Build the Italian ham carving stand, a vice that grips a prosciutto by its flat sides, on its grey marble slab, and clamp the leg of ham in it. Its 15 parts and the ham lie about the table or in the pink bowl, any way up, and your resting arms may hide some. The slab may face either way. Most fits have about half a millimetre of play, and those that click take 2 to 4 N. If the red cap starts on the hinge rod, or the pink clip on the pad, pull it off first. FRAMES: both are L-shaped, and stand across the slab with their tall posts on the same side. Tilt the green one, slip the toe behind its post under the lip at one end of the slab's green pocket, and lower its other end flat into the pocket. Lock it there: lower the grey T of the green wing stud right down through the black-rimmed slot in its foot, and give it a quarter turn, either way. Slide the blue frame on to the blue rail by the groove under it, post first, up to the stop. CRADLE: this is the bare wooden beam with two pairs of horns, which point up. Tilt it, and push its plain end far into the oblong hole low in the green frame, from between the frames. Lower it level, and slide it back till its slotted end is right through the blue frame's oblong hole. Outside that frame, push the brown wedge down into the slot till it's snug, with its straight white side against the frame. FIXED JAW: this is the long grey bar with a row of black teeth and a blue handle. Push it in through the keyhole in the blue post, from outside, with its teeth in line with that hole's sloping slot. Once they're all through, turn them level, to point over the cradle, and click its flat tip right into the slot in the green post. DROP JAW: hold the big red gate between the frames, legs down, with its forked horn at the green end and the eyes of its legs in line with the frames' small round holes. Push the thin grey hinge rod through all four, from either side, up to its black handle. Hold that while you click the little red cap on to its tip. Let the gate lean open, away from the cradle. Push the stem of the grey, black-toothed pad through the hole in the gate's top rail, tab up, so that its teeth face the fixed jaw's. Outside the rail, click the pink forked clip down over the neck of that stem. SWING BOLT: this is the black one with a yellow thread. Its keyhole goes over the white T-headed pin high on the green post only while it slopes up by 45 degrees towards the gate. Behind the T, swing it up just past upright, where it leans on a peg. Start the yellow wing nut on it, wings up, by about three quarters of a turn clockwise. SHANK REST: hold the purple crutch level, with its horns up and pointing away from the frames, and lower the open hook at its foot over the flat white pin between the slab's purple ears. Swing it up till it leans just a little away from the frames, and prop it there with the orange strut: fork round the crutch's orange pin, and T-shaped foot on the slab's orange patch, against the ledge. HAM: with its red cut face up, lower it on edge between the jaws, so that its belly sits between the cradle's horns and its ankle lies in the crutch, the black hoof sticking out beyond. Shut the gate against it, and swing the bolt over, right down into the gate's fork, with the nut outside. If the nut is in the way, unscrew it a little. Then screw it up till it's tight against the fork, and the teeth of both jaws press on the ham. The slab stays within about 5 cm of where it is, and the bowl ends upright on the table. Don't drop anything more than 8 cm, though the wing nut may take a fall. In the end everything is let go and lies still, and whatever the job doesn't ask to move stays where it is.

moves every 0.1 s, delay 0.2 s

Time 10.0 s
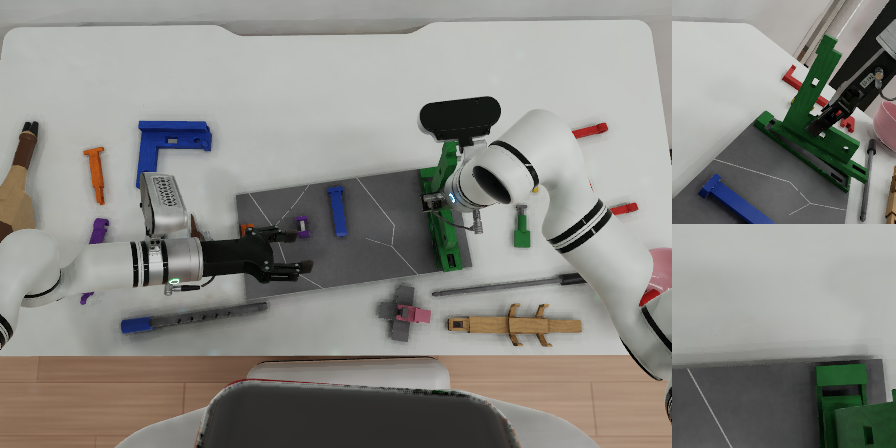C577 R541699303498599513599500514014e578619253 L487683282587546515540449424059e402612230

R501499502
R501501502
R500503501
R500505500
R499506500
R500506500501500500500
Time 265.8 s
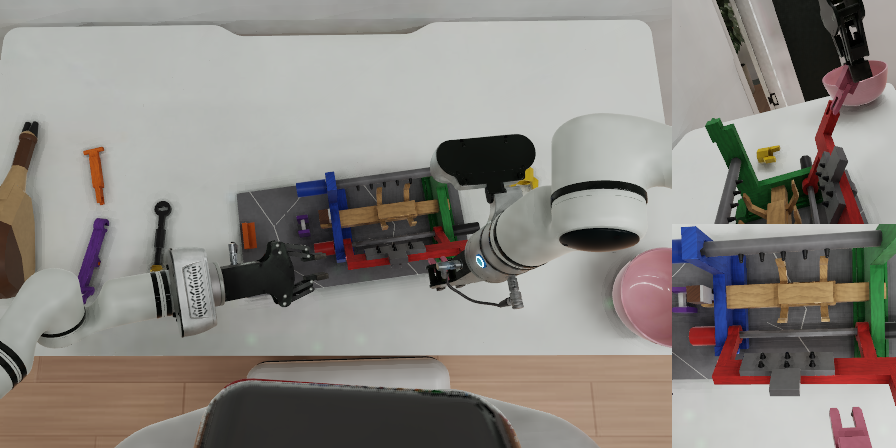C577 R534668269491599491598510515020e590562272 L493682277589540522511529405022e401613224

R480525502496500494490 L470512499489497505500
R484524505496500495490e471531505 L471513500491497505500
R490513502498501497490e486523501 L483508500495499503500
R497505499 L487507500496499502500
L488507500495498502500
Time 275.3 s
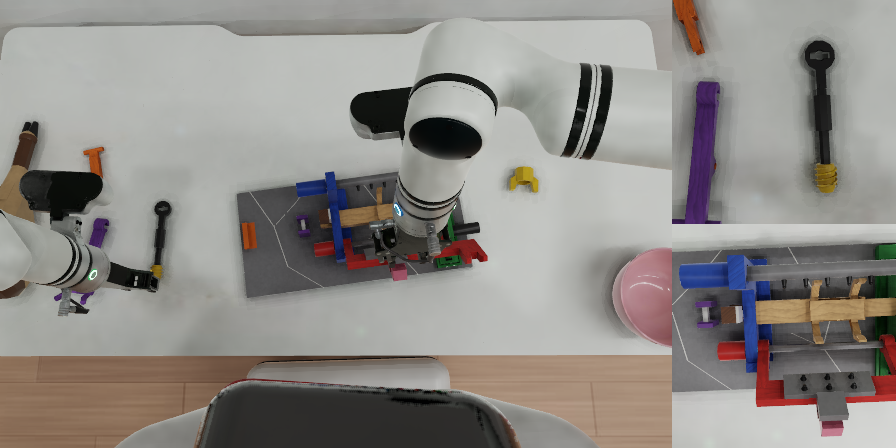C577 R522662276502598482599500514033e571569279 L426691271504600497600496493032e395568252

L496502495498497503500
hold
L502500501e498504497
Le498504497
L501501498
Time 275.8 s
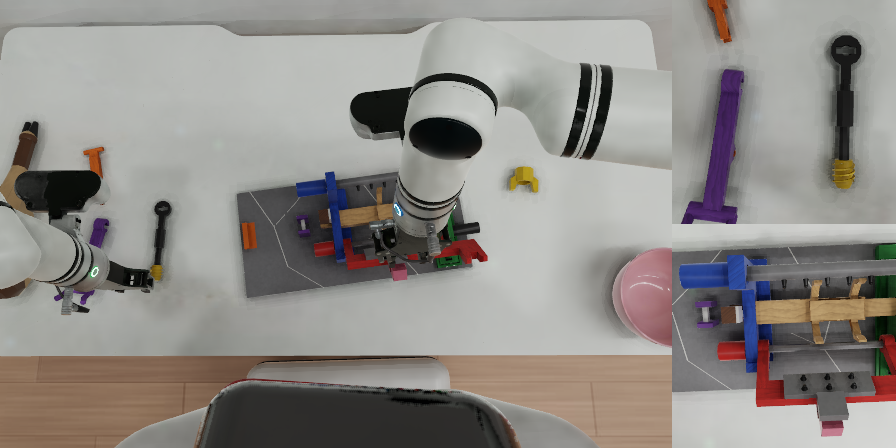C577 R522662276502598482599500514033e571569279 L423691271499600495600501499032e394571251

hold
hold
hold
hold
hold
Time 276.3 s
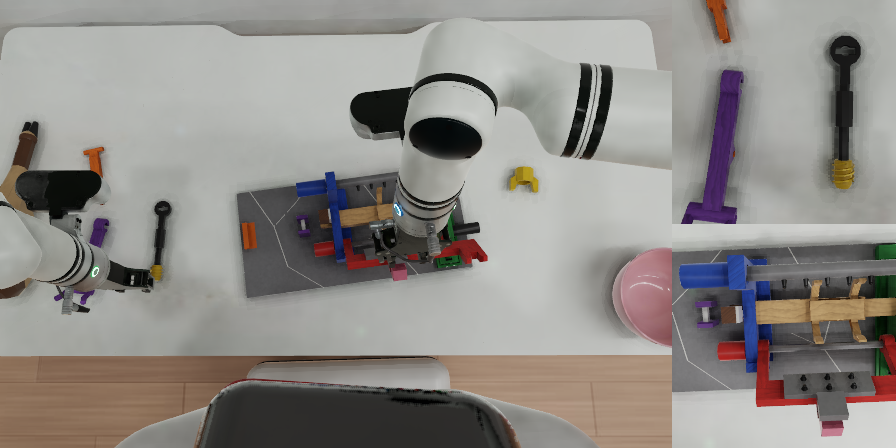C577 R522662276502598482599500514033e571569279 L423692271499600495600501499032e393572251

hold
L501510507
L501521514
L501527516e507531502
L502526513e506532499
L501518506
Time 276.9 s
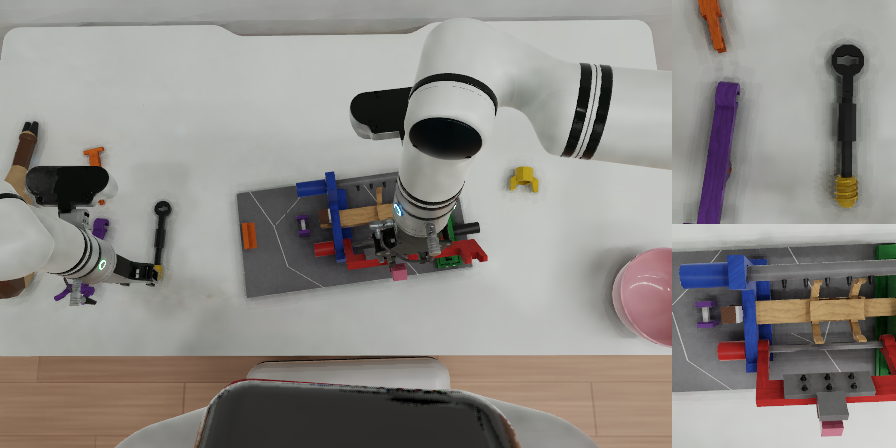C577 R522662276502598482599500514033e571569279 L424697274499600496600501498032e395576252

L500515502
L500515504
L501515503
L500513502
L499509502e501512495
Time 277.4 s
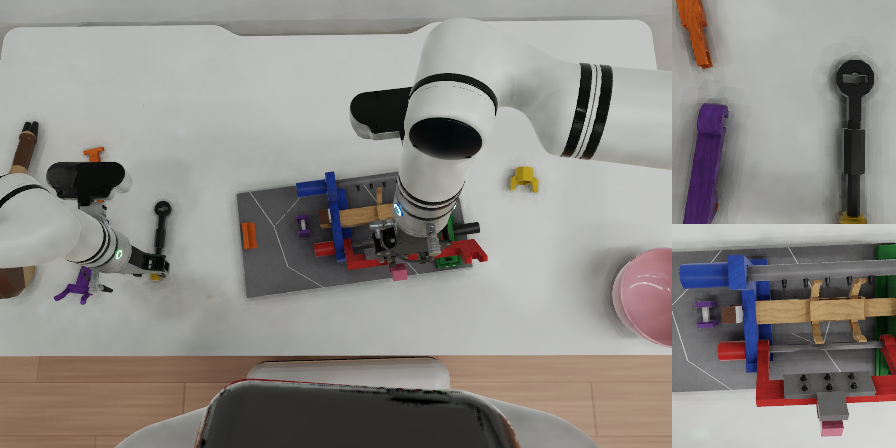C577 R522662276502598482599500514033e571569279 L424705278499600495600501499032e398586252

L499507501e500511494
L499508499
L499506498
L499506500
L498507500
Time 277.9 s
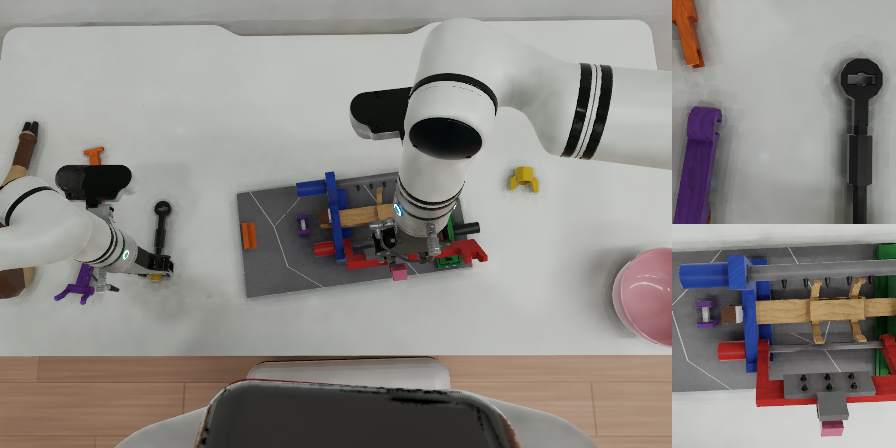C577 R522662276502598482599500514033e571569279 L424710278499600495600501499032e399591251

L498506500
L499503499
hold
hold
hold
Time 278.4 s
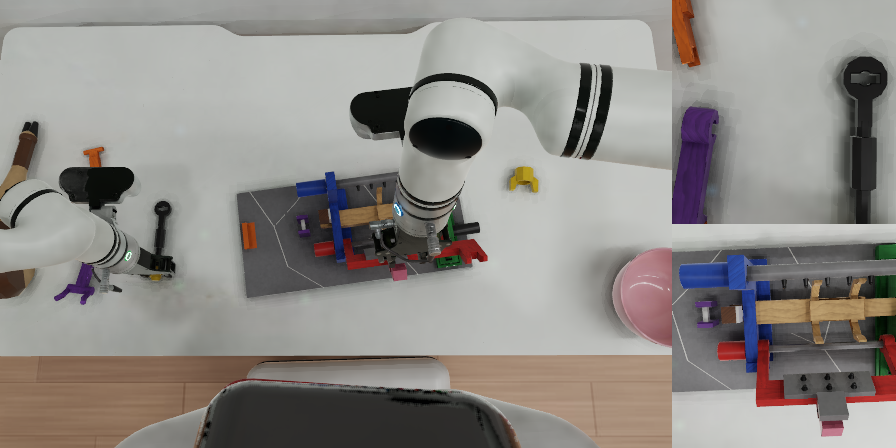C577 R522662276502598482599500514033e571569279 L424712278499600495600501499032e400593251

hold
L499500500500501500468
L499500500500501500468
L499500500500500500480
L500500500500500500482
L500500500500500500482
L500500500500500500482
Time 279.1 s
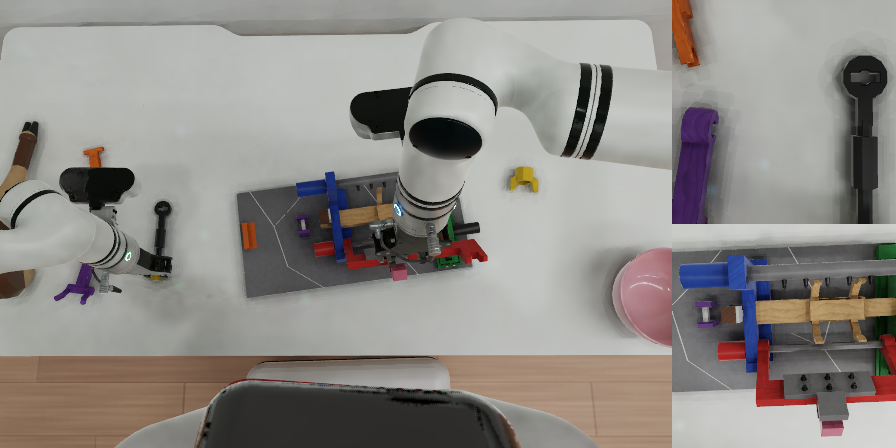C577 R522662276502598482599500514033e572569279 L424712278499600495600501498020e400593251

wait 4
R494501506503496506496
R487501511505493513500
R486502516507492516500
R487503516507493515500
R486503516507493515500
R486502515508493515500
R487502515509493514500
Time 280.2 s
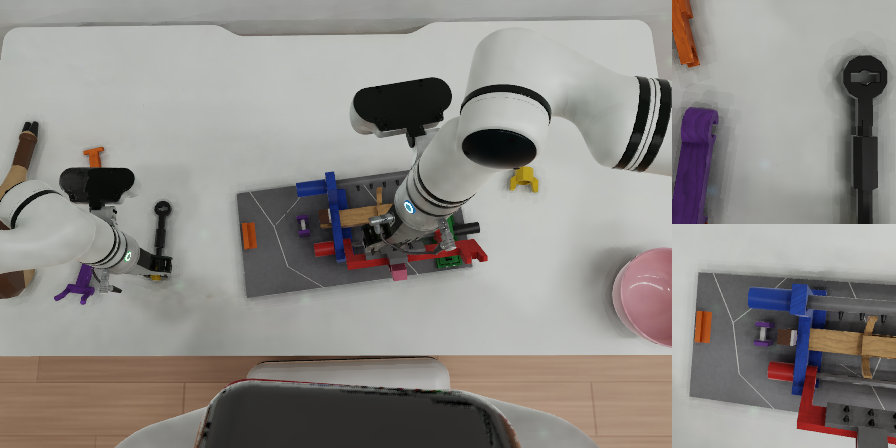C577 R515663282482598490594520529030e581572277 L424712278499600495600501498020e400593251

R486502515509493514500
R486502516509493514500
R487503515509494514500
R487503515510494514500
R486503515510494514500
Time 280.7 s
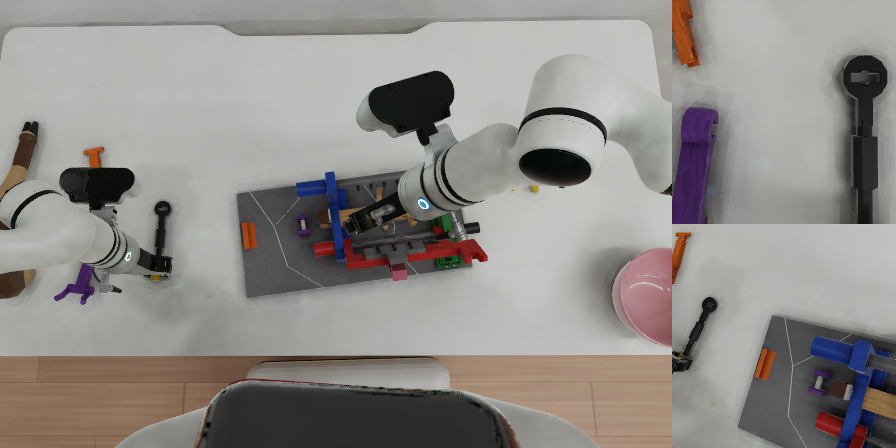C577 R507663289458591501580537546030e592579271 L424712278499600495600501498020e400593251

R486503515511495513500
R485503514511495513500
R485503514511495513500
R485503514511496513500
R485503514511497513500
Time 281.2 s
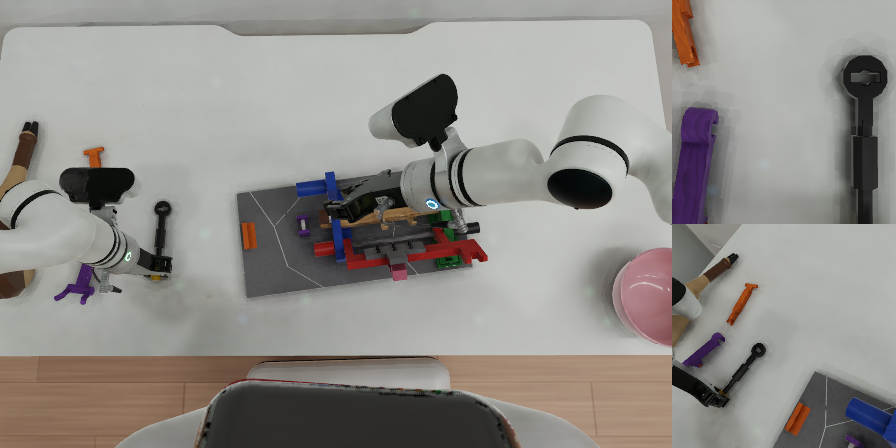C577 R499664296437577511563542565030e599589264 L424712278499600495600501498020e400593251

R485503513511497513500
R492502508506499508500
R493503506504500507500
R491501509508499507500
R491503508506500508500
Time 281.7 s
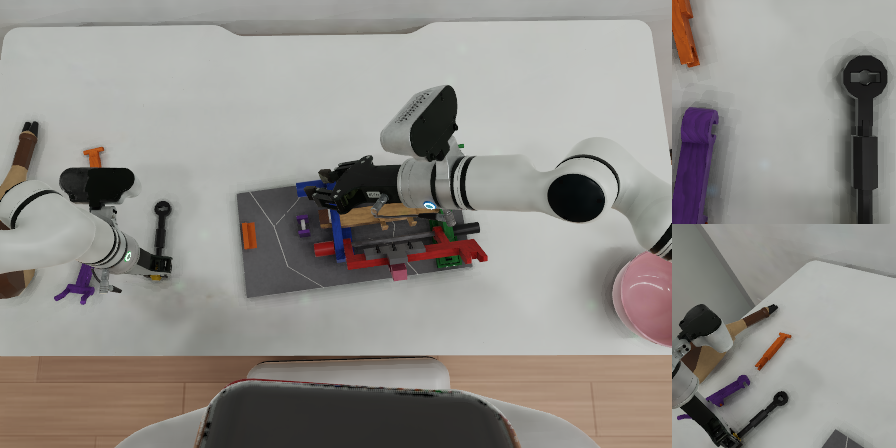C577 R493664302423561519550539577030e599602256 L424712278499600495600501498020e400593251

R495502504503500505500
R496502503501501504500
R495502504504499504500
R494503505504499504500
R495503504503500505500
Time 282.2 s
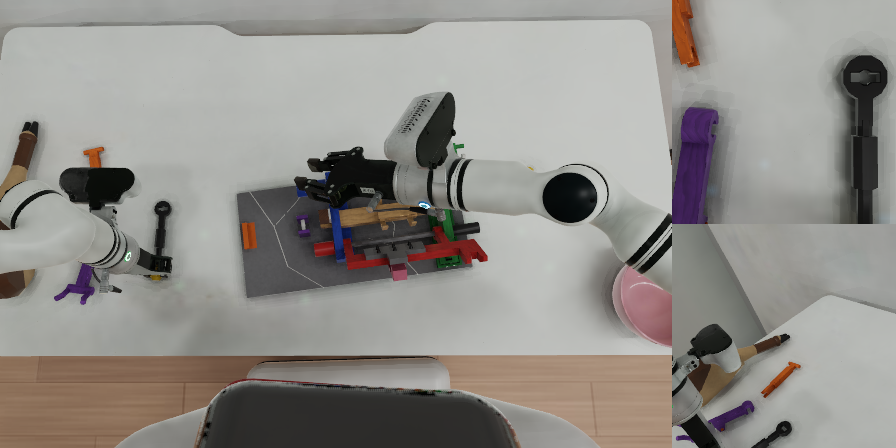C577 R489664306417551523544535583030e596611251 L424712278499600495600501498020e400593251

R495502504504500505500
R496503503502500504500
R497502500
hold
hold
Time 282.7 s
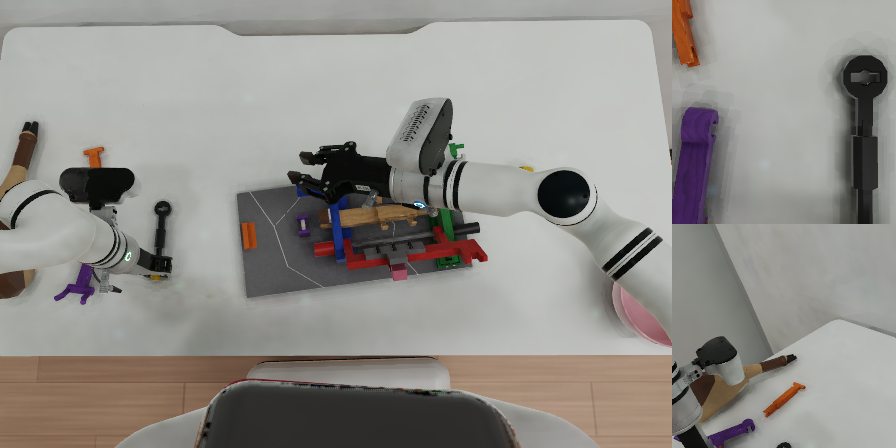C577 R487665308413543525540531586030e592617247 L424712278499600495600501498020e400592251

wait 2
L502478499499498499490
L504455498499495498490
L507448499498490496490
L509452496496486495490
L513460494494484494490
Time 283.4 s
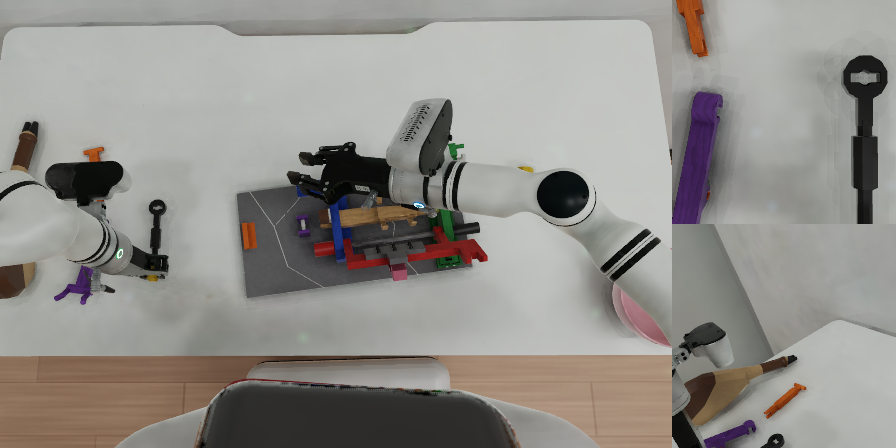C577 R487665308413543525540532586030e591617246 L426701277502600493600498504020e397586250

L515465496495484494490
L517469497495484494490
L517471497494484493490
L518474500494484493490
L518476501495483493490
